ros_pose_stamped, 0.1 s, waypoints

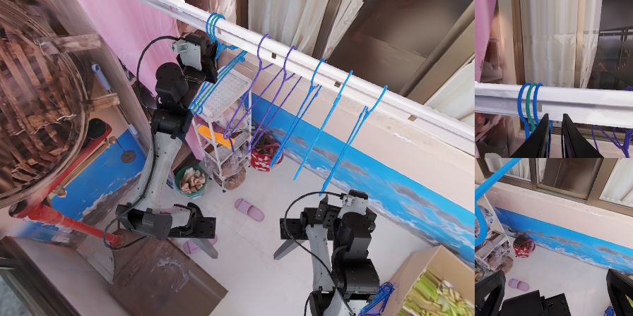R 25 -277 1312, 84 -28 -47, -27 -96 9, 98. L 372 105 1576, 89 -41 19, -42 -91 1, 14. Camera -199 15 2034, 45 3 -89, 2 -100 -2
right_pose: {position: {x: 0.0251, y: -0.2771, z: 1.3121}, orientation: {x: 0.852, y: -0.093, z: 0.504, w: 0.111}}
right_gripper: {position: 0.0981}
left_pose: {position: {x: 0.3719, y: 0.1051, z: 1.5761}, orientation: {x: 0.623, y: -0.134, z: 0.753, w: 0.167}}
left_gripper: {position: 0.0143}

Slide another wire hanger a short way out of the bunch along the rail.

right_pose: {position: {x: 0.0248, y: -0.2772, z: 1.3121}, orientation: {x: 0.853, y: -0.093, z: 0.501, w: 0.113}}
right_gripper: {position: 0.0982}
left_pose: {position: {x: 0.4066, y: 0.1196, z: 1.5635}, orientation: {x: 0.633, y: -0.155, z: 0.735, w: 0.187}}
left_gripper: {position: 0.0142}
